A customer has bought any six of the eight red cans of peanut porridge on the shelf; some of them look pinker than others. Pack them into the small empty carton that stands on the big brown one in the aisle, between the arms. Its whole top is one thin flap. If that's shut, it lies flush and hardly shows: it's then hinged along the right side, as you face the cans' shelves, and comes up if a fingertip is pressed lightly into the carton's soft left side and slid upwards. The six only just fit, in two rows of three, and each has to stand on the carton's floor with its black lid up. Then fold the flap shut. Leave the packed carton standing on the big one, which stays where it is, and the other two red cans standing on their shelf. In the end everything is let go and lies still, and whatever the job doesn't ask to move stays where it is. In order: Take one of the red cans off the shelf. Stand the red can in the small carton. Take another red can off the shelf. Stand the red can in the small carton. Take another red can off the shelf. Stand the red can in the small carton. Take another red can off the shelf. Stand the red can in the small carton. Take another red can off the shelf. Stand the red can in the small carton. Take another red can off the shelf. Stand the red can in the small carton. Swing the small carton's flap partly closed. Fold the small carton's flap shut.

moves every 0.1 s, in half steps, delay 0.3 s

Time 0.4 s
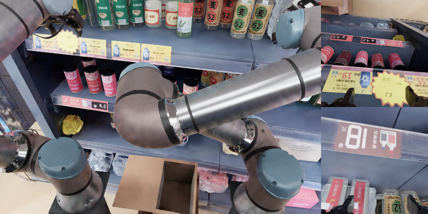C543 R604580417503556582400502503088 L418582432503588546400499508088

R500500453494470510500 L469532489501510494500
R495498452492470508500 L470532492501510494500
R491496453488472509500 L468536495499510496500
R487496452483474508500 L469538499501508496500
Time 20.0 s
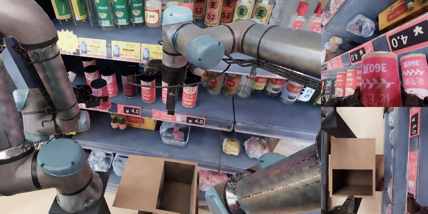C543 R510629389500600500517500599088 L440648432578534552445500583065

L544502476498512498490
L543502474500512498490
L545502473500512500490
L545502473500512500490
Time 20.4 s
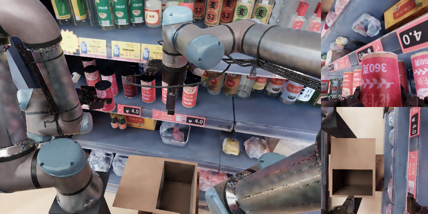C543 R510629389500600500517500599088 L445648429581534548449500586065

L544502476500512500490
L544502476498512500490
L542502476498512500490
L543500474498512500490
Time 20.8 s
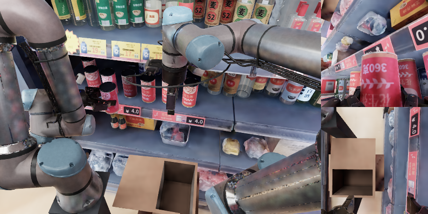C543 R510629389500600500517500599088 L450648426583534544454500589065

L543500474498512500490
L543500474500512500490
L543500474500512500490
L543502474500512500490
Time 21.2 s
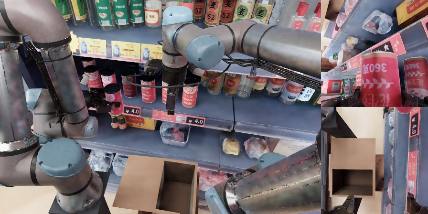C543 R510629389500600500517500599088 L455648423585534539458500591065

L543502474500512500490
L543502474498512498490
L544502476498512498490
L544502476498512498490
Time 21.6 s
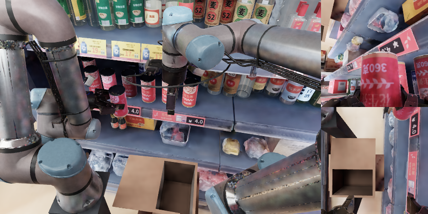C543 R510629389500600500517500599088 L460648420587534536462499593065

L543502474498512500490
L543502474500512500490
L543502474500512500490
L543502474500512500490
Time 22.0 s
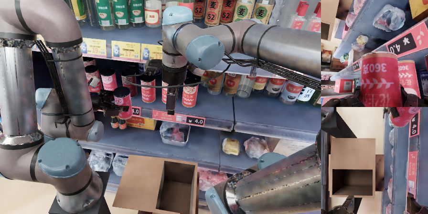C543 R510629389500600500517500599088 L466648417589534530468500595065

L541502474500510500490
L541502474498510500490
L541500474498512500490
L543500474498512500490
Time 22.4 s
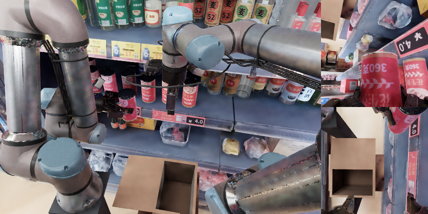C543 R510629389500600500517500599088 L471649414590534526472500596065

L543500474498512500490
L543500474500512500490
L543502474500512500490
L543502474500512500490
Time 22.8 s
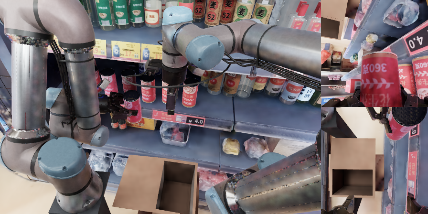C543 R510629389500600500517500599088 L476649411591534522477500597065

L541502474500512500490
L541502474498512500490
L541502474498512500490
L543502474498512500490
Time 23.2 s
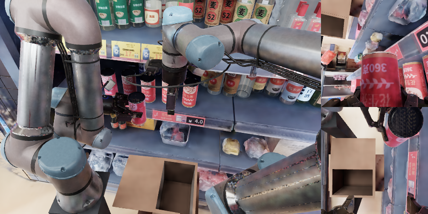C543 R510629389500600500517500599088 L481648408592534517482500598065

L543502474498512500490
L544502476500510500490
L544502476500510500490
L544502476500512500490
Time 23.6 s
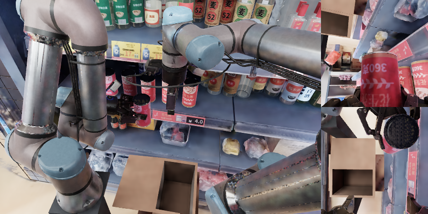C543 R510629389500600500517500599088 L486649405593534512487500599065

L542502476500512500490
L542502476498512500490
L544502476498512500490
L544500476498512500490
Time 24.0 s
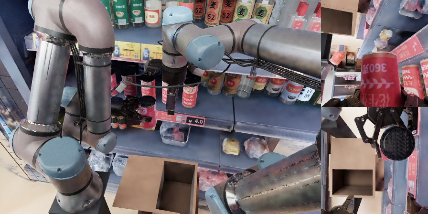C543 R510629389500600500517500599088 L492649402594534508492500600065

L544500476500512500490
L544500476500512500490
L544500476500512500490
L544500476500512500490
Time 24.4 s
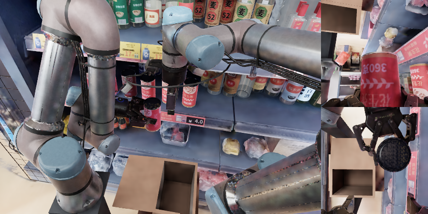C543 R510629389500600500517500599088 L496649399594534504496500600065

L544500476500512500490
L542500476500510500490
L540500479500510500490
L536498480500508500490
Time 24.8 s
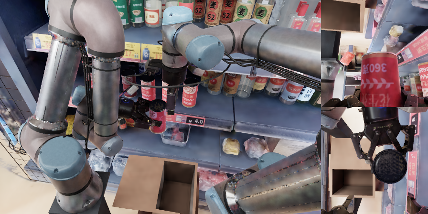C543 R510629389500600500517500599088 L502649396594535498502500600065

L533498482500508500490
L529498483500508500490
L528498486500508500490
L524498486500506500490
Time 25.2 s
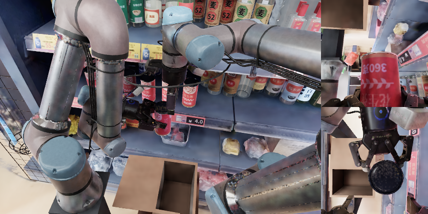C543 R510629389500600500517500599088 L506649393594535495506500600065

L522498489500506500490
L520498489
L519500492498504500490
L517500492
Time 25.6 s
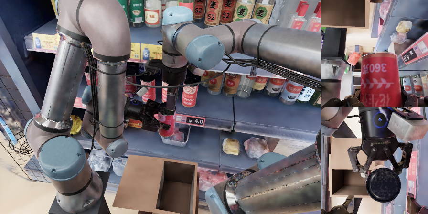C543 R510629389500600500517500599088 L510649391593535491509500600065

L515500493498504500490
L511496493
L509494496
L507492496
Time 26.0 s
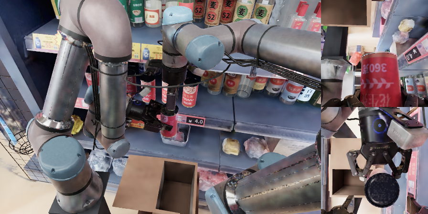C543 R510629389500600500517500599088 L512649390593535490511500599065

L505492497
L505492497
L506492499500502500490
L504492499
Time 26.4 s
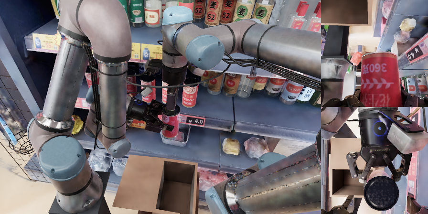C543 R510629389500600500517500599088 L513648389593535489512500599065

L504492499
L503492497
L503492497
L503492497
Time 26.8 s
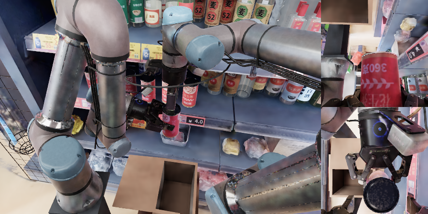C543 R510629389500600500517500599088 L514648389593535488513500599065

L504492499
L502492500
L502492500
L502494500
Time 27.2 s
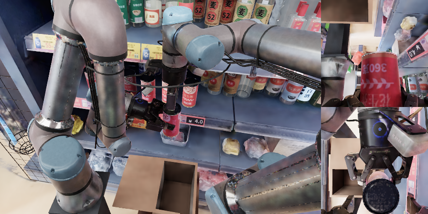C543 R510629389500600500517500599088 L514647389593535488513500599065

L500496500
hold
hold
hold
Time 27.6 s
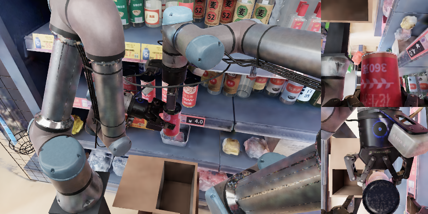C543 R510629389500600500517500599088 L514646389593535488513500599065

hold
R501510504
R501518506
R501526506
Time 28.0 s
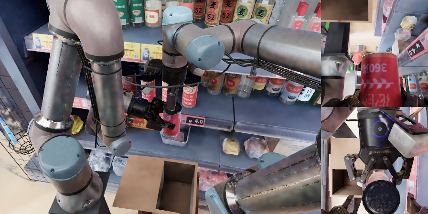C543 R510629389500600500517500599088 L514646389593535488513500599065

R501534504
R500530502
R500526502
R500518500
R500512500
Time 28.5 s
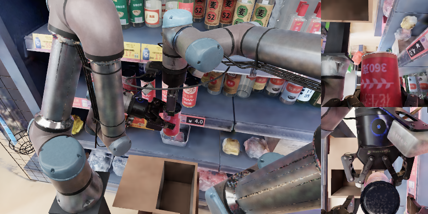C543 R510631390500600500517500599088 L514646389593535488513500599065

R500508500502500500460
R500504500502500500460
R500502500502500500460
hold
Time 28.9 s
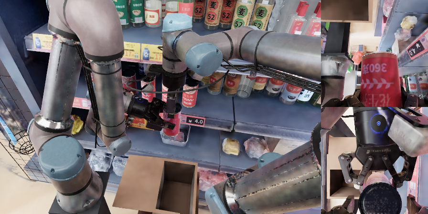C543 R510634390500600500517500599088 L514646389593535488513500599065

R500500500500500500460
R500500500500500500460
R500500500500500500460 L502500498500502498524
R500500500500500500460 L502498498500502498524
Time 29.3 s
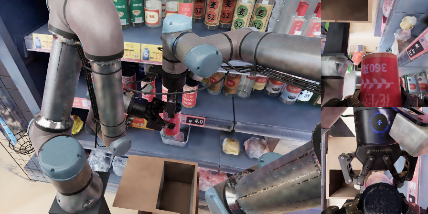C543 R510634390500600500517500599065 L514646389593535488513500599065

L490498500500502498524
L478494503500500500524
R513498501 L466494504500500500523
R524498499 L459496509500498502508
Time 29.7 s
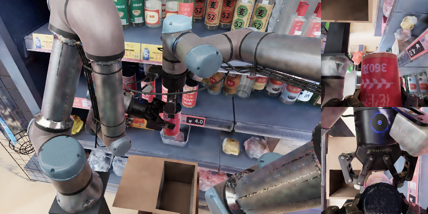C543 R510634390500600500517500599065 L514646389593535488513500599065

R534500495 L455494508
R541502491 L453494509
R537510483502500500490 L451494509
R532518478 L451494509
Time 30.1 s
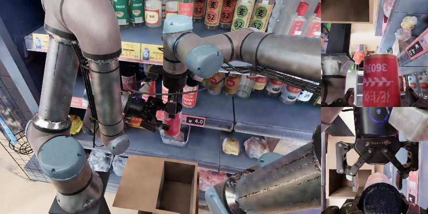C543 R511634390500600500517500599065 L512645389593534487514500599088

R525524474503500497490 L452494513
R518528471505500497490 L452496515500496500500
R513530468505500497490 L453496517
R511532467505500497490 L453498519500494500500
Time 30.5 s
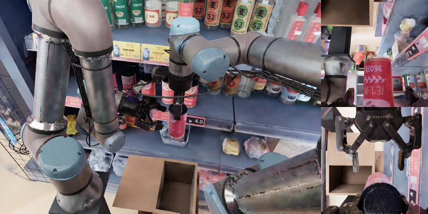C543 R516636388500600501517499599065 L505644390593534487514500599088

R509534465507500496490 L451498519500494500500
R509534467507500496490 L453498521500494500500
R507534468507500496490 L453500521500492500500
R507532468506500499490 L456500522500492500500
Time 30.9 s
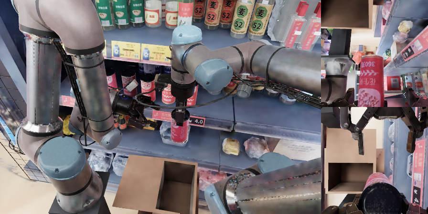C543 R518639384502600503517497598065 L500644391593534488512500599088

R505532468506500499490 L456500524500490502490
R505534466506500499490 L456502524500490502490
R503534467505500497490 L455502527500490502490
R503534467507500496490 L455502527500490500490
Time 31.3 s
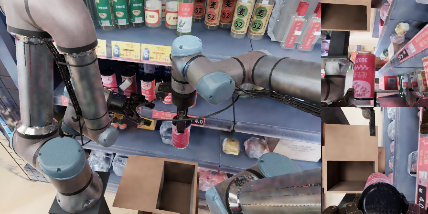C543 R518643381503600506517494598065 L495643393594534490510500599088

R503534467507500496490 L455502527500490500500
R503534467507500496490 L455502527500490500500
R503534467507500496490 L455502529500490500500
R503534467505500497490 L457502528500490502500
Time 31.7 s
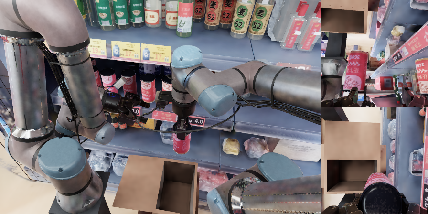C543 R519647377504600508517491598065 L490643396594534494507500600078

R503534467505500497490 L457502528500490502500
R503534467506500499490 L457502528500490502500
R503534467506500499490 L457502528500488500500
R503534469506500499490 L458502530500488500500
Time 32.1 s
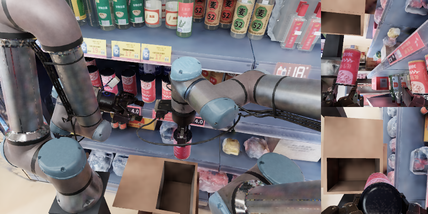C543 R519652372506599511517488598065 L484644400594534498502500600078

R503534469507500496490 L458502530500488500500
R503536469507500496490 L458502530500488500500
R503536467507498496490 L458502530500490502500
R503534467505498497490 L457504528500490502500
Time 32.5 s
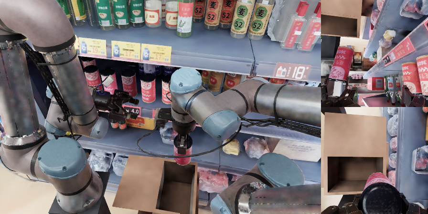C543 R520656368507599514517485598065 L479644403594534502498500600078

R503536469505498497490 L457504528500490502500
R501536469505500497490 L457504528500490502500
R501536469505500497490 L457504528500488500500
R501538469505500497490 L458502530500488500500
